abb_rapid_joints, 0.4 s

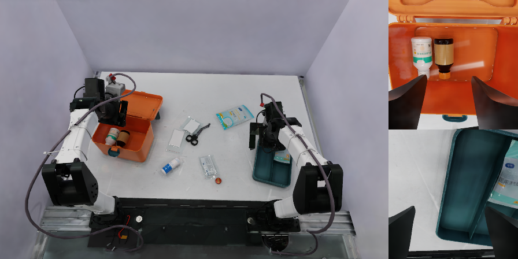R joints 5 84 59 -46 2 8, 284 -284 87, 33 -1 -94, -6 -100 -1, 86. L joints 5 86 78 -51 9 14, 347 318 178, 52 -10 -85, -19 -98 0, 56. Camera -165 0 978, 51 1 -86, 2 -100 0
T_ROB_R: MoveAbsJ [5.1,83.9,59.1,-46.4,2.1,7.8], vmax, fine, tool0;
T_ROB_R: g_MoveTo 85.7;
T_ROB_L: MoveAbsJ [5.3,86.2,77.8,-51.1,8.9,13.8], vmax, fine, tool0;
T_ROB_L: g_MoveTo 55.9;

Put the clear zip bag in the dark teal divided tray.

T_ROB_R: MoveAbsJ [16.8,82.9,57.7,-47.5,5.4,16.5], vmax, fine, tool0;
T_ROB_R: g_MoveTo 86.2;
T_ROB_L: g_MoveTo 55.8;
